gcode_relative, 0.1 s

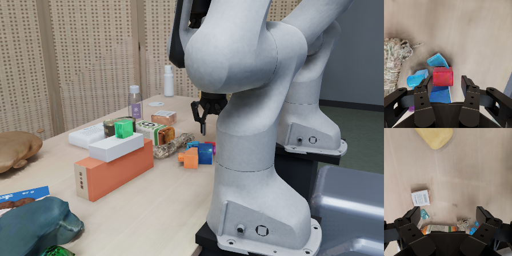R 376 -298 302, 0 0 -100, -100 6 0, 85. L 215 -76 72, -1 2 -100, -96 -26 0, 46. Camera -192 812 424, 45 -83 -33, -88 -48 0

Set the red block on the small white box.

T1 G91 G1 X0.0 Y0.0 Z0.0 A0.0 B0.0 C0.0 S85.0
